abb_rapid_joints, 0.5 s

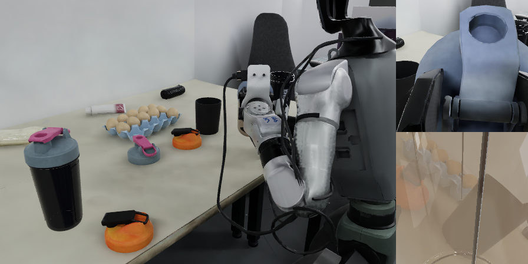R joints 6 -6 9 -13 -32 -23 12, 284 -55 89, 87 48 10, 32 -71 63, 72. L joints 2 37 -3 -56 -38 21 -15, 212 22 199, 60 -79 12, -80 -60 0, 42. Camera -230 706 411, 63 -68 -37, -73 -68 0
T_ROB_R: MoveAbsJ [6.3,-6.0,9.3,-12.6,-32.3,-23.3,11.8], vmax, fine, tool0;
T_ROB_R: g_MoveTo 72.5;
T_ROB_L: MoveAbsJ [2.0,37.4,-2.8,-55.8,-38.2,20.8,-15.0], vmax, fine, tool0;
T_ROB_L: g_MoveTo 41.8;

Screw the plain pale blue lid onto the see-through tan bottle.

T_ROB_R: g_MoveTo 31.3;
T_ROB_L: MoveAbsJ [7.7,27.8,-12.7,-49.3,-26.0,6.9,-15.2], vmax, fine, tool0;
T_ROB_L: g_MoveTo 0.0;
